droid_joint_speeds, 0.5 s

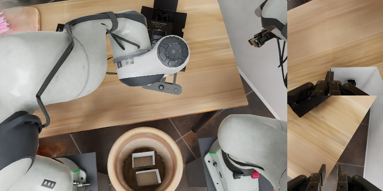R joints -18 -32 -8 -164 16 139 -70, 352 -415 216, 24 17 -96, 56 -83 0, 26. L joints -21 1 -33 -143 35 155 114, 319 -107 158, 33 -6 -94, 30 95 5, 3. Camera -59 15 1013, 31 -4 -95, -13 -99 0

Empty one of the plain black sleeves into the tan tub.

[0.00, 0.00, 0.00, 0.00, 0.00, 0.00, 0.00, 0.70, -0.01, 0.00, 0.02, -0.01, -0.01, 0.02, 0.02, 1.00]
